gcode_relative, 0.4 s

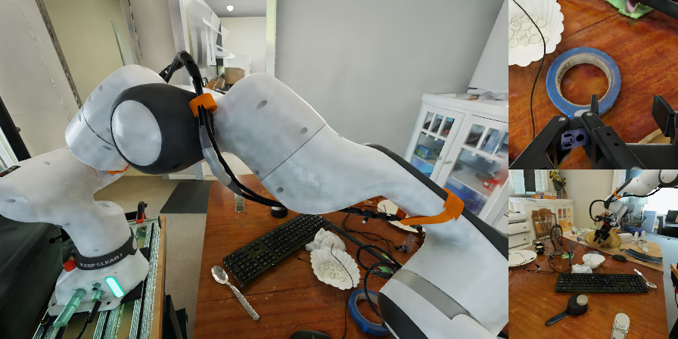R 627 -354 96, 41 51 -76, 76 -64 -2, 54. Camera 236 -491 605, 28 85 -45, 95 -32 -2

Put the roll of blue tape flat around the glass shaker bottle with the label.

G91 G1 X19.2 Y26.2 Z-35.8 A0.0 B0.0 C0.0 S54.1
